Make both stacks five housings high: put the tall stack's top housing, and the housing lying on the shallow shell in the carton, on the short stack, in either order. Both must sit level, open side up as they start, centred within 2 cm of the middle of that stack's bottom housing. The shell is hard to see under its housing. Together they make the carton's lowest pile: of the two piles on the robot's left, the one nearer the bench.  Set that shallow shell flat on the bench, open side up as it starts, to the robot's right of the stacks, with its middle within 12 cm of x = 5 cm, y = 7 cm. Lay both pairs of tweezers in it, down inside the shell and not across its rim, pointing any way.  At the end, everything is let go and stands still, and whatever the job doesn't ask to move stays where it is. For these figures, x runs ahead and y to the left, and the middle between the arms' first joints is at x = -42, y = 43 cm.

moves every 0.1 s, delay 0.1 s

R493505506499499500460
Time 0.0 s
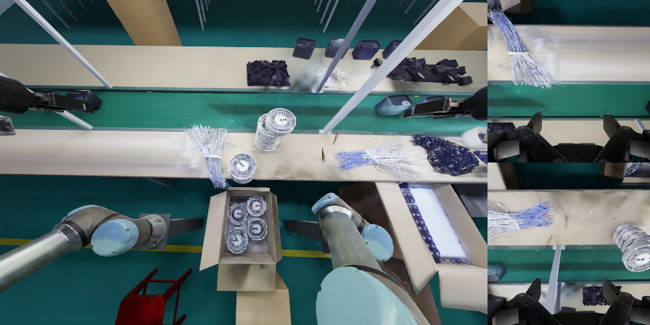C569 R632585324503588548400501504088 L370585329502587548400500502087

R486511512498497500460
R472522523496494500460
R464529530495493500460
R454535538494491500460
R452538541493491500467
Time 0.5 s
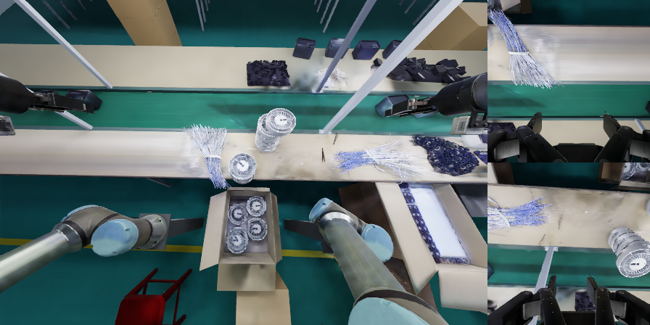C569 R618596337498591542400501494027 L370585329502587548400500502087

R450539542493490500480
R451539542493490499495
R451537543494490499500
R451538543494490499500
R450538543493488498500
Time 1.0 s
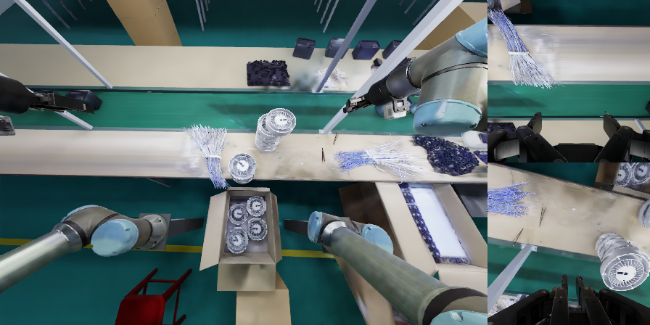C569 R598613354494594533402500480015 L370585329502587548400500502087

R450537542492486497500
R450537542490481496500
R450537542488478496500
R450537543486472493500
R450536543486469491500
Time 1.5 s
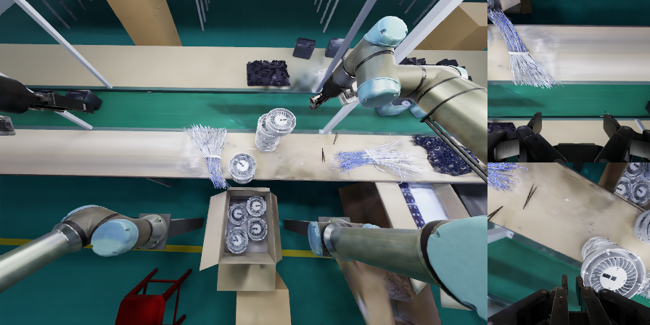C569 R573631376494599511416501446015 L370585329502587548400500502087

R459538535488473491500
R468540527491479493500
R483534514495489496500
R491526507498494498500
R498512501
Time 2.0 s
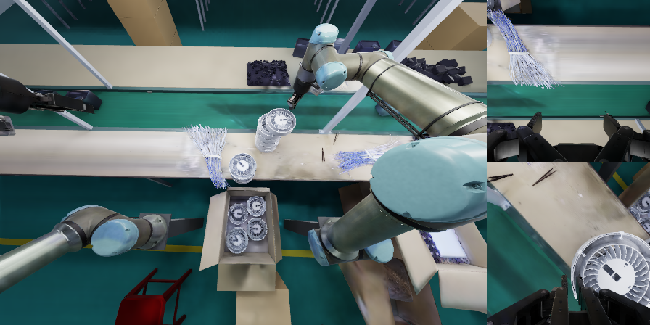C569 R563645385500600500431500428015 L370585329502587548400500502087

R499506500
hold
hold
R499506499
R498511498
R499516499
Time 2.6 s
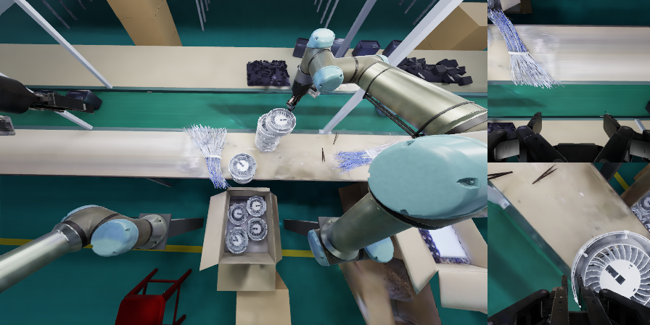C569 R562649385500600500431500427015 L370585329502587548400500502087

R500516500
R501515501
R502514501
R502508501
R501504501
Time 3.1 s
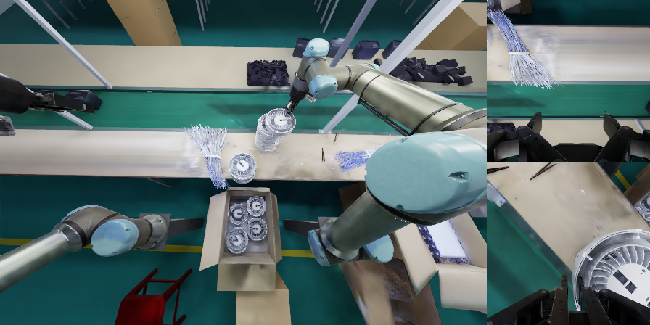C569 R562654385500600500431500427015 L370585329502587548400500502087

hold
hold
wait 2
R500500500500500500486
R500500500500500500486
R500500500500500500486
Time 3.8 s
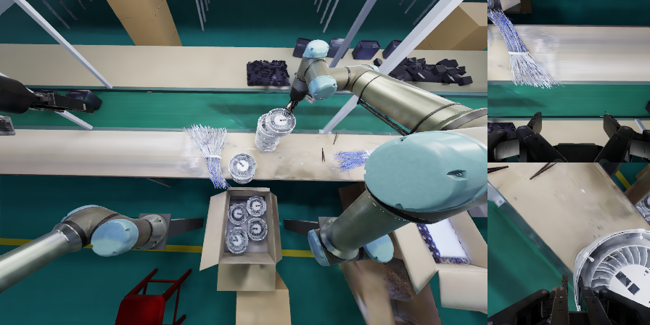C569 R562654385500600500431500427005 L370585329502587548400500502087

hold
hold
R499500499
R500492499
R500485499
R500478500
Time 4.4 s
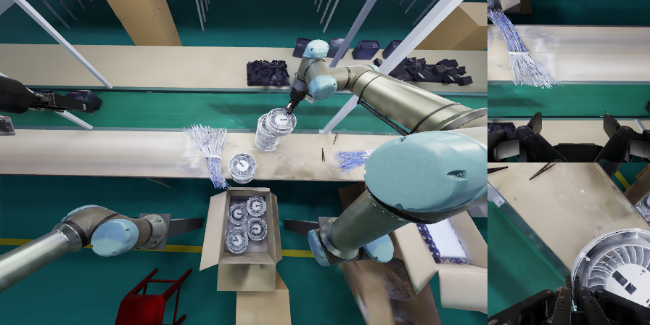C569 R562652384501600499431500427005 L370585329502587548400500502087

R499477501
R499484500
R500492500
R500498500
hold
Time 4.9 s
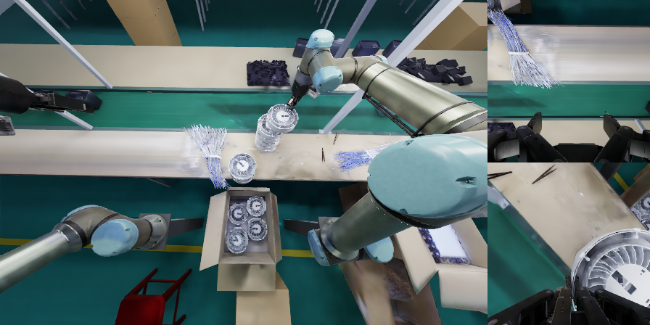C569 R562647385500600500431500427005 L370585329502587548400500502087

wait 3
R492498492
R485498485
R471498470
R462498461500499500496
R452498451
R450498448
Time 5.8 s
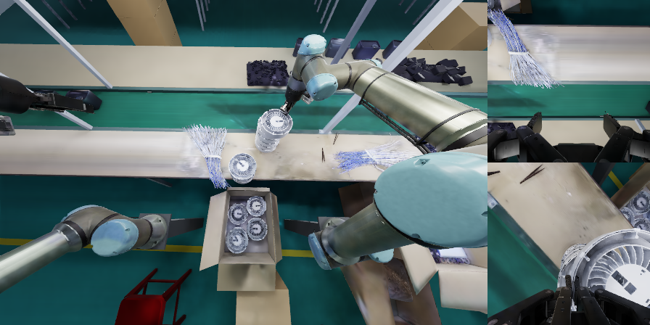C569 R549646372500600500432500427005 L370585329502587548400500502087

R448504446500499499496
R449509447
R450520449
R452526450500499500496
R454536453
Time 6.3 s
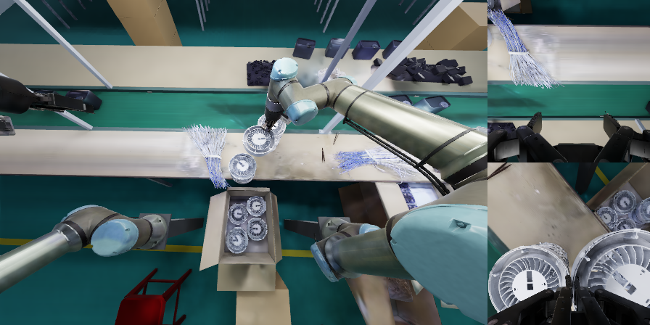C569 R526652348501600500433501426005 L370585329502587548400500502087

R456541455500498499496
R464543464
R472542471
R486535485
R493531492
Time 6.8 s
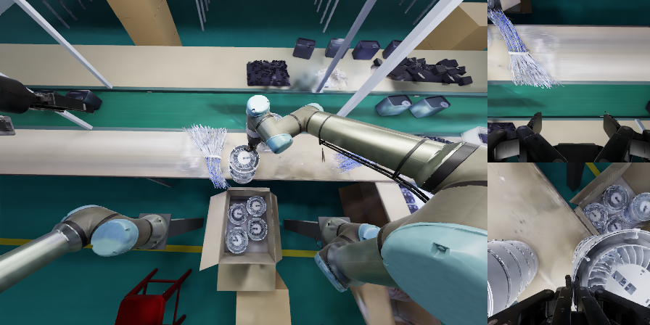C569 R510670333502600500434501425005 L370585329502587548400500502087

R499521498
R500517498
R500509499
R500505499
hold
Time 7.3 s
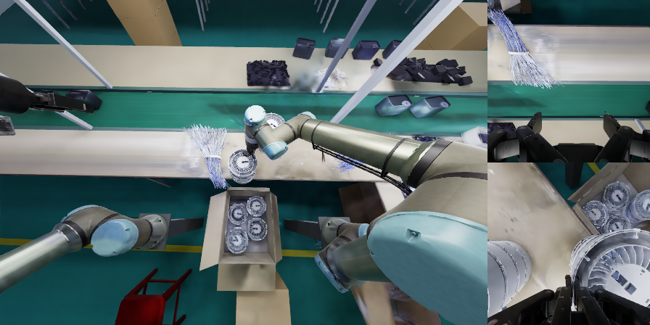C569 R510675332502600500434501425005 L370585329502587548400500502087

hold
hold
R500501500500500500514
R501501501500500500510
R501501501500500500510
R502501501
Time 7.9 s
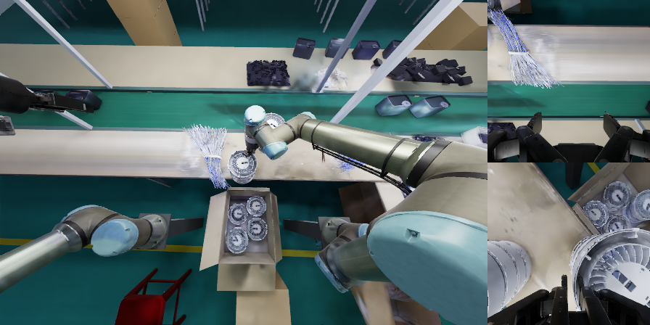C569 R510675332502600500434501425015 L370585329502587548400500502087

R502501501
R502501502
R501490501
R501480501
R505469495500498500500
R510466489501496500500
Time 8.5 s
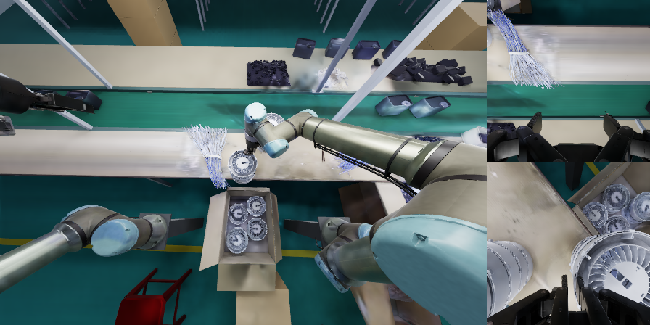C569 R511668332502600500435501424015 L370585329502587548400500502087

R523473471501490500500
R533482457500486500500
R536498442500483500500
R533508438500483500500
R520529438501486500500
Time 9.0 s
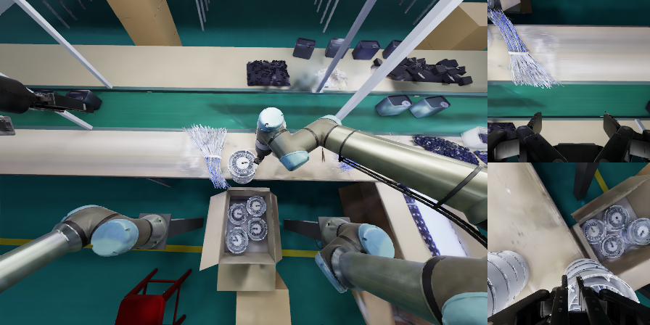C569 R523664312502600501452502412015 L370585329502587548400500502087

R510543443501489500500
R496558452501494500500
R490563459501497500500
R485566464
R484567464501500499500
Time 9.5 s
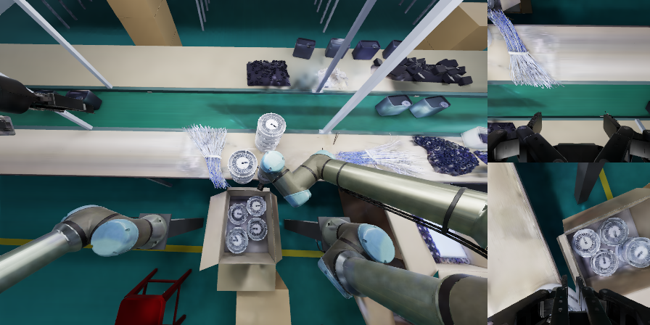C569 R521691289502600503461503408015 L370585329502587548400500502087

R484567465
R484568465
R484568467501499499500
R483568468
R481569473502497499500
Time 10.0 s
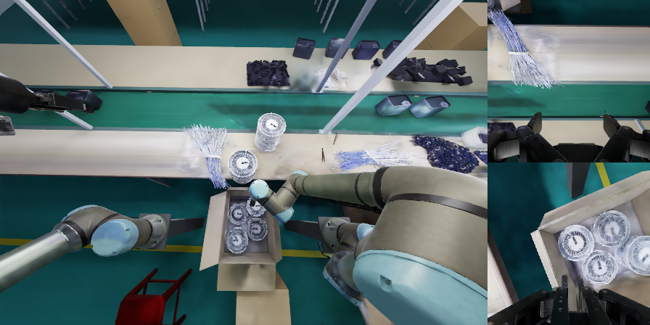C569 R513722274503600505462506408015 L370585329502587548400500502087

R478570478502496500500
R476572485503494499500
R474572489503493499500
R472571496504491499500
R472571499504490499500
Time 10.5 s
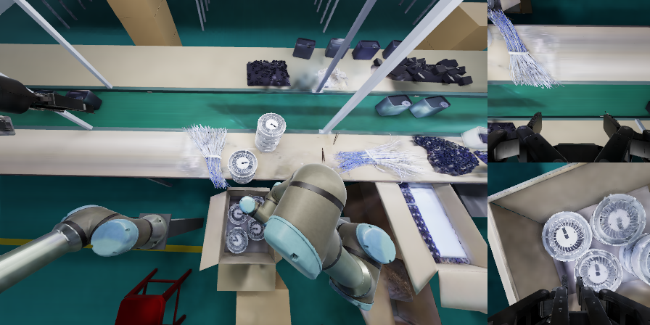C569 R503751269503600509471510405015 L370585329502587548400500502087

R471571503504489499500
R471571504504488499500
R476565506503490500500
R482560506502493500500
R492543505501497500500
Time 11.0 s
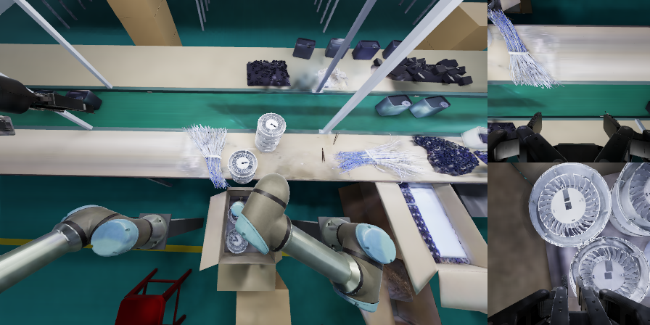C569 R491782271502599515486515402015 L370585329502587548400500502087

R497530503
R500513502
R500506501
hold
hold
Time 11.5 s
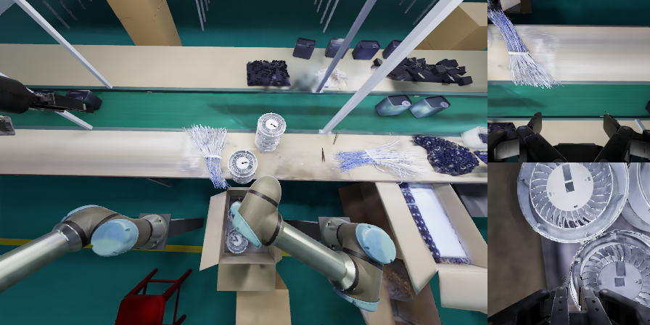C569 R490789272502599516487516402015 L370585329502587548400500502087

hold
R501505502
R501510504
R500514505
R500514504
R500512503
R500511503
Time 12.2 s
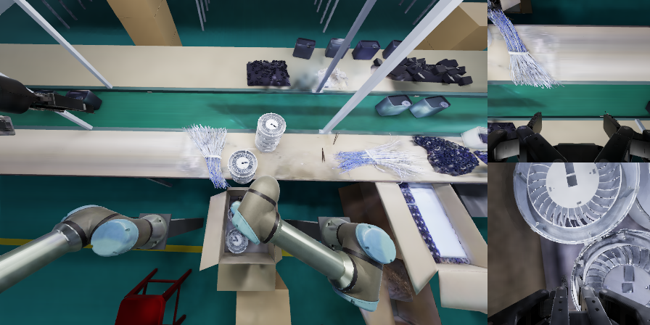C569 R490795273502599516487516402015 L370585329502587548400500502087

R500507502
R500504501
hold
hold
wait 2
R500500500500500500486
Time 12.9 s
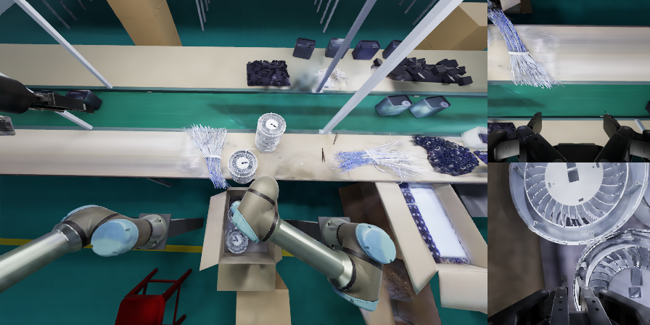C569 R490796274502599516487516402014 L370585329502587548400500502087

R500500500500500500486
R500500500500500500486
R500500499500500500494
R500500499500500500494
R500500499500500500494
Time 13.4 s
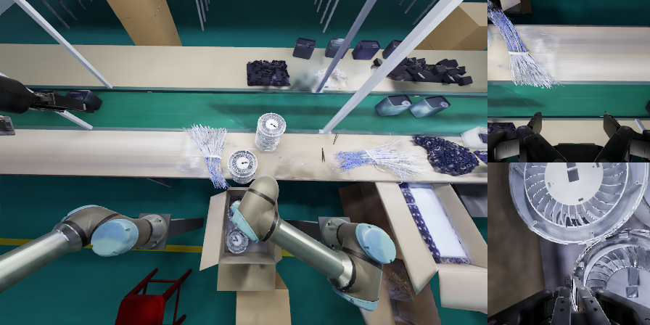C569 R490796274502599516487516402007 L370585329502587548400500502087

R499494498499500500494
R499488497
R498479494494499500494
R497475491492499501494
R497468492492500501495
R498464495495500501495
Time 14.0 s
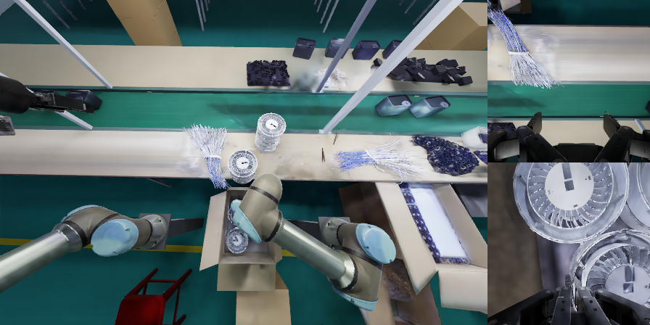C569 R489788270501600507488508401006 L370585329502587548400500502087

R498469499
R499477500
R499488501
R499493501
R499498501
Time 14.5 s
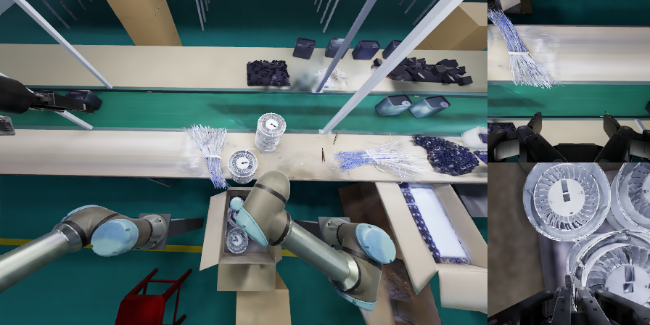C569 R489779270501600505488505401006 L370585329502587548400500502087

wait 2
R500488501
R500479500
R502462500
R503453500
R507438501500501500495
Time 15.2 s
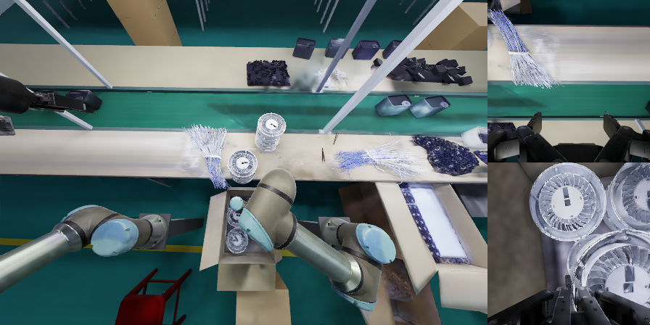C569 R490767270501600505488505401005 L370585329502587548400500502087

R510431501
R513426502500502500495
R514426502500502500495
R514426502499502500495
R514426501499502501495
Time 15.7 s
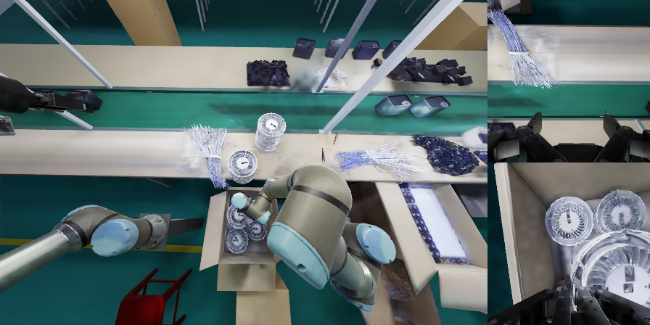C569 R495735271501600505485505401005 L370585329502587548400500502087

R514425502
R515426502500502500495
R514426504
R514426504500502500495
R512426511500502501495
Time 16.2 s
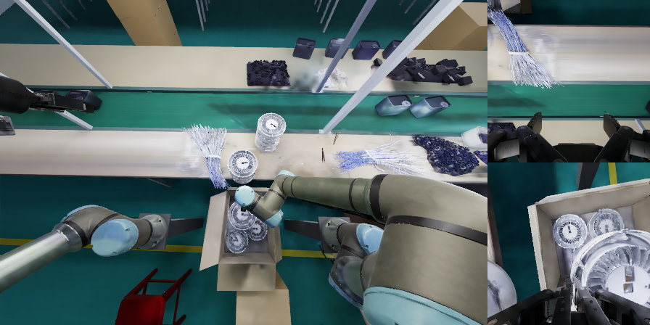C569 R501701272501600504483504402005 L370585329502587548400500502087

R510427515500503501495
R506429524499503500495
R505430528499503500495
R503433537499503500495
R502436541500504501495
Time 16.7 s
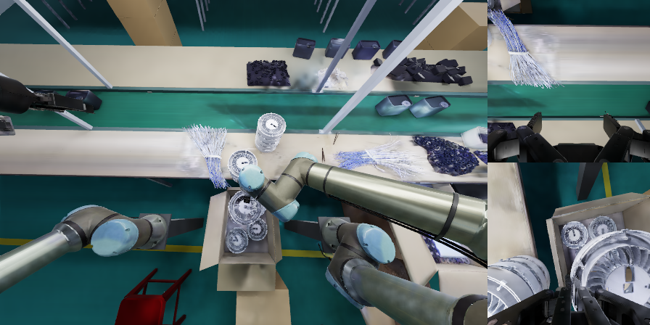C569 R505668283501600503478503402005 L370585329502587548400500502087

R499447552500505501495
R499455558500505501495
R499473568500505500495
R499486572499505500495
R498503574499506500495
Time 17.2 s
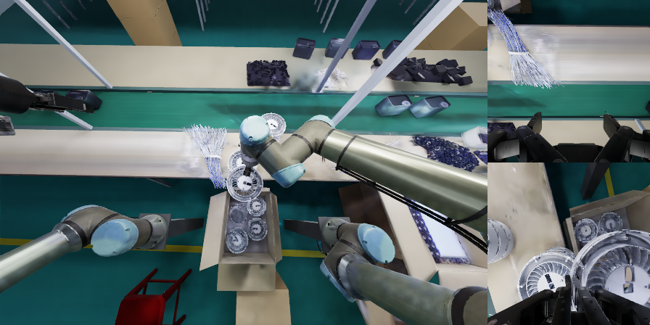C569 R505650310500600503471503404005 L370585329502587548400500502087

R497510573499506500495
R498518559500505499495
R498519548500504500495
R500523526
R500524514
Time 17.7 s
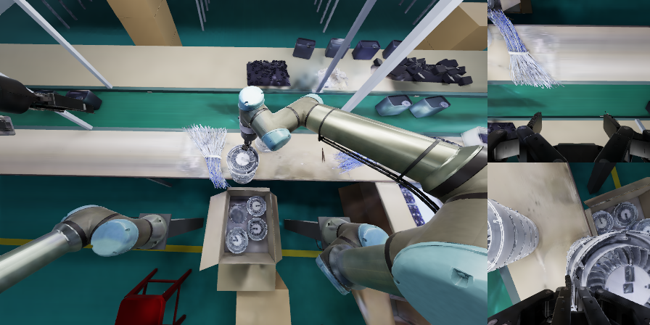C569 R505657336500600503464502407005 L370585329502587548400500502087

R500521502
R500517500
R500509499
R500505499
hold
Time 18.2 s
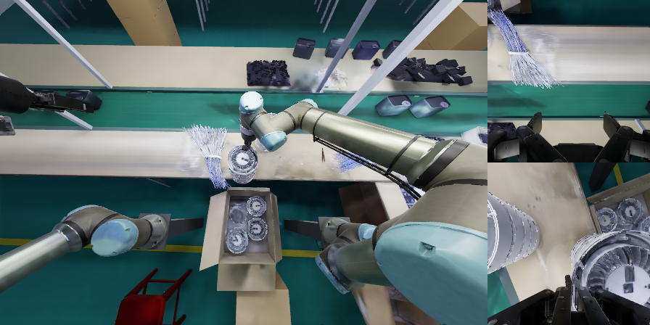C569 R505663336500600503464502407005 L370585329502587548400500502087

hold
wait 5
R500500500500500500514
R500500501500500500509
R500500501500500500509
R500500502
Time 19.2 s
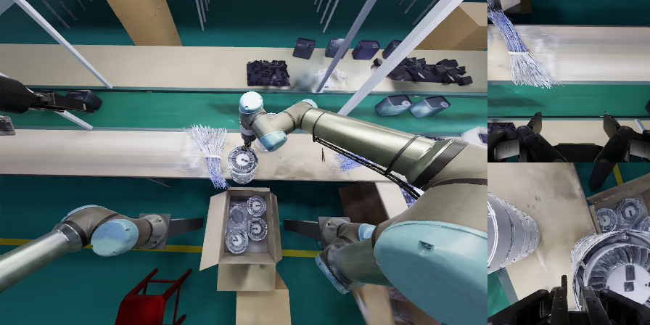C569 R505663336500600502464502407015 L370585329502587548400500502087

R501500502
R501500502
R501490502
R501481502
R500470496501499499500
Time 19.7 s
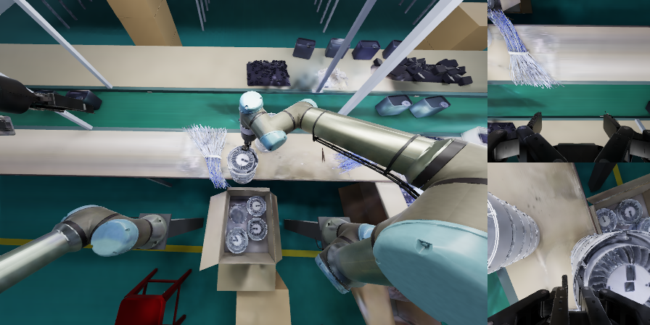C569 R505659336500600502464502407014 L370585329502587548400500502087

R499467490502498499500
R495472471505494498500
R493479457507492498500
R491485439509489498500
R491485434510488498500
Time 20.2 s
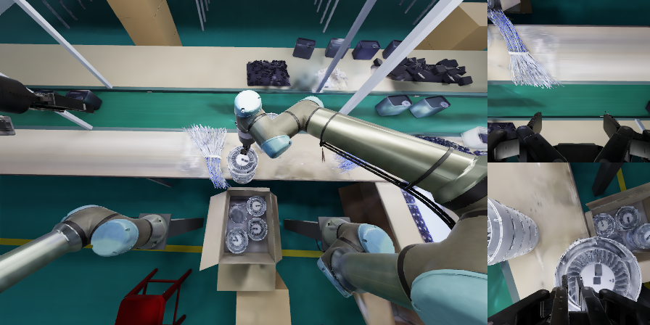C569 R502650322503600509472510404014 L370585329502587548400500502087

R489491430511487498500
R488497431511488498500
R488514434510490499500
R487526438509491499500
R488546451506495499500
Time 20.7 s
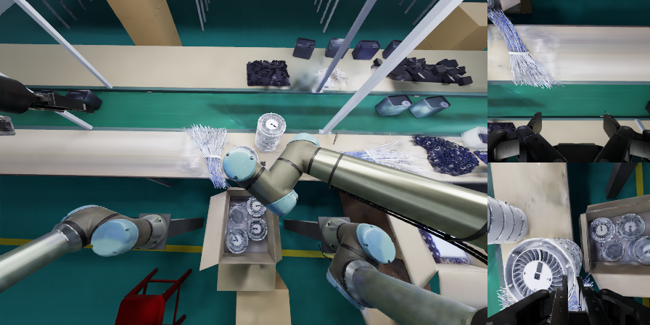C569 R496654289502596527491527404014 L370585329502587548400500502087

R488556461505497499500
R491567474
R492569480502501500500
R493571487
R493571488501500500500
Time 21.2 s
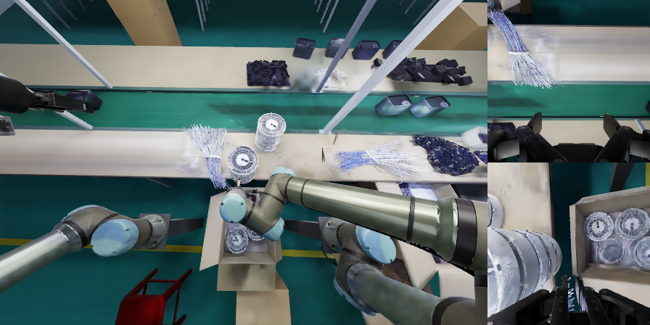C569 R492681279502595530492530405014 L370585329502587548400500502087

R493571489501497500500
R493572488501496500500
R494572489502494499500
R494572490502493499500
R495572491503490499500
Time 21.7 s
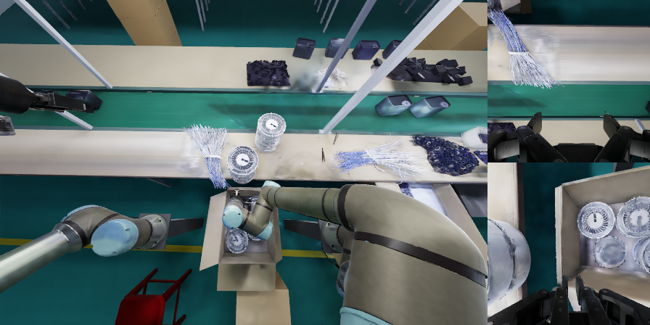C569 R488717273500594533500533406014 L370585329502587548400500502087

R494572491503489500500
R494572491504487500500
R494572492503487501500
R494572492503486501500
R494572492503487501500
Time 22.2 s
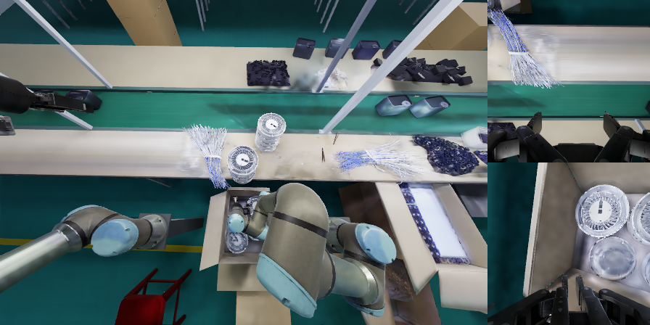C569 R485750269492593537518537409014 L370585329502587548400500502087

R493572492504486500500
R494572492504486500500
R494572492504486501500
R494572492503487501500
R493564497502490501500
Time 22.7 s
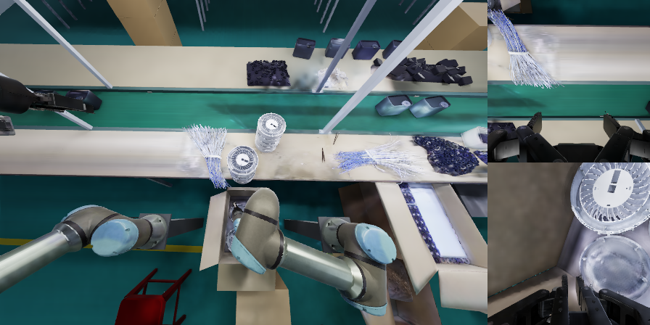C569 R483780266484591539535542417014 L370585329502587548400500502087

R493556502502492501500
R495538506501496501500
R496525507
R498510505
R499504503
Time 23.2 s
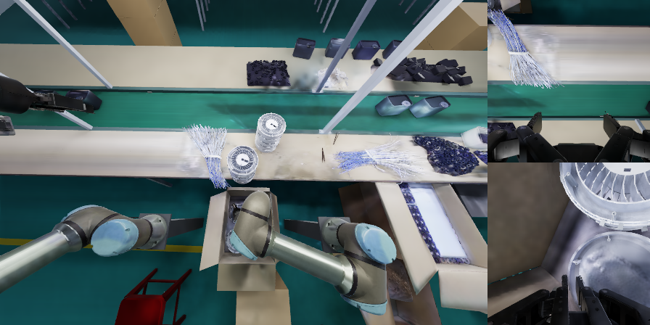C569 R480797267480590539541544420014 L370585329502587548400500502087

hold
hold
hold
R499506503500500500513
R497512505500500500512
R496517507500500500512
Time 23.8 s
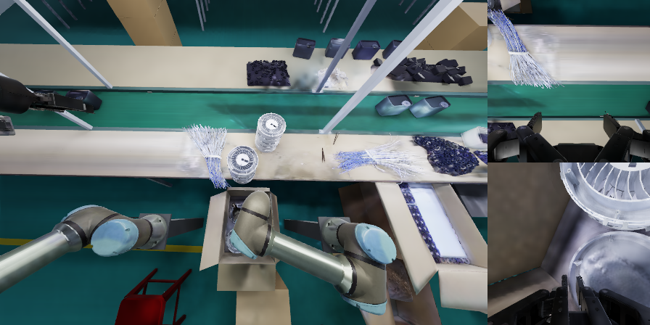C569 R480800269480590539541544420027 L370585329502587548400500502087

R497517507
R497515506
R497514506
R498512505
R499511505
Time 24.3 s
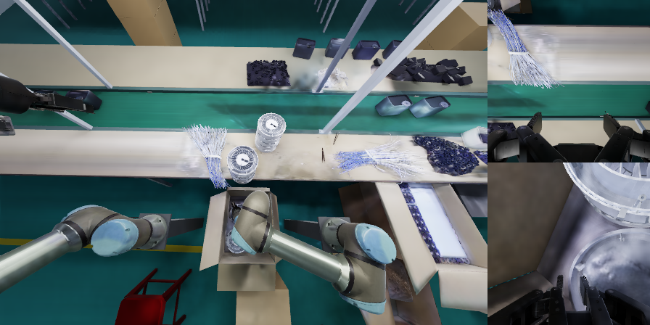C569 R478806271480590539541544420027 L370585329502587548400500502087

R499506503
R499503501
hold
hold
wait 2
R501500500500500500474
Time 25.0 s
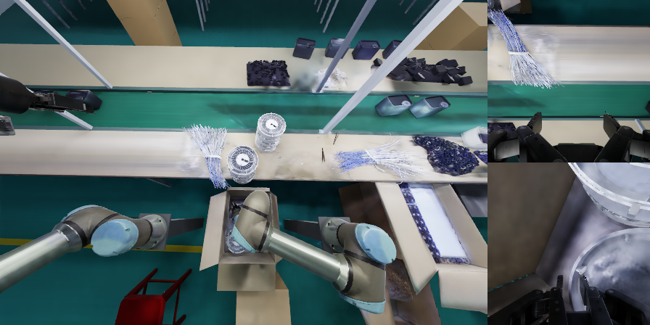C569 R478807272480590539541544420027 L370585329502587548400500502087

R501500500500500500474
R501500499500500500475
R500500499500500500487
R501500499500500500487
R501500499500500500487
R501495499
R500490498499500499490
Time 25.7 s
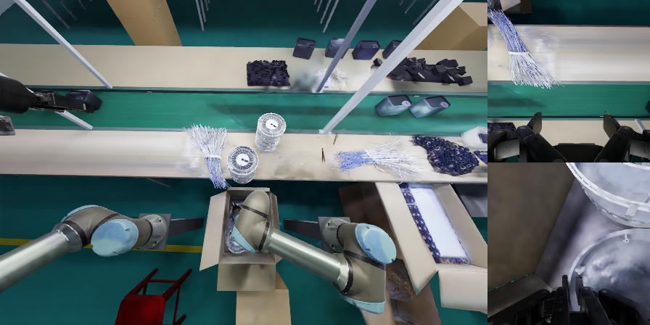C569 R479807272480590539540544420013 L370585329502587548400500502087

R499481495496500497490
R497475492493500496490
R498467492493500497489
R498462495495500498491
R498458499498500500493
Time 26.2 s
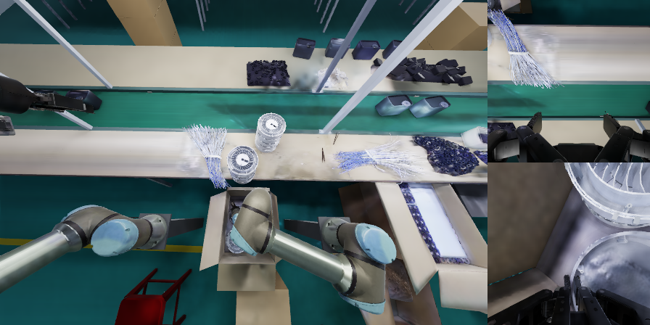C569 R479794268485594531543535417006 L370585329502587548400500502087

R497457501499500500495
R498466502
R498475502
R499488502
R498494502
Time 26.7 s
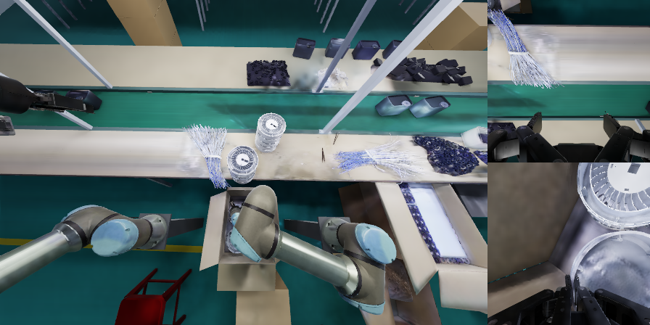C569 R479783268485594530543534416005 L370585329502587548400500502087

R498498502
R498498502
R498498502
R498498502
R498498501
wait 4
R501490500500501500496
R502479501
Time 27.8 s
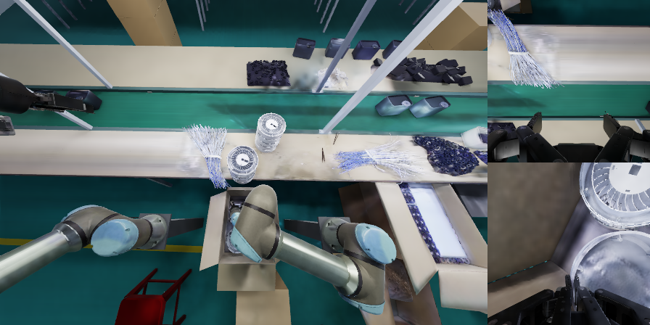C569 R478782268485594531543534416005 L370585329502587548400500502087

R511462503500507500496
R518452506500513500496
R533444511500523500496
R542443515500529500496
R550443518499529499496
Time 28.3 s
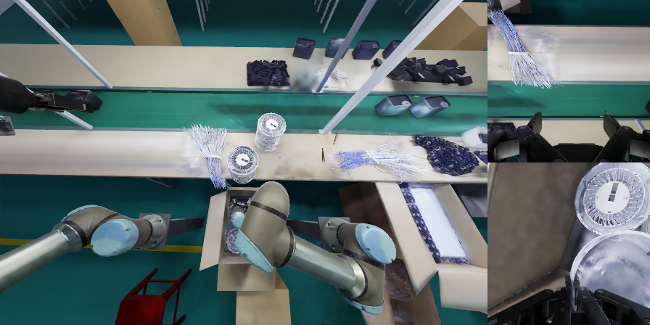C569 R490758272494594533516534407005 L370585329502587548400500502087

R550444518498526500496
R551446519496520500496
R552447519495517500496
R553448519493511500496
R553449519493507500496
